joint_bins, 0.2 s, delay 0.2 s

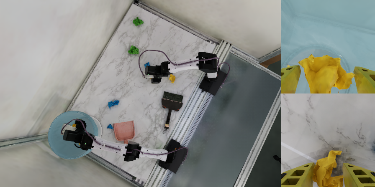R joints 30 111 73 -36 -1 -5, 351 -101 20, 20 12 -97, 50 -86 0, 38. L joints 16 150 151 -55 9 0, 621 445 129, 61 0 -79, 17 -98 13, 70. Camera 282 197 1344, 7 -12 -99, -87 -49 0

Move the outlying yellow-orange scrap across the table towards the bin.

128 128 128 128 128 128 93 128 128 128 128 128 128 178
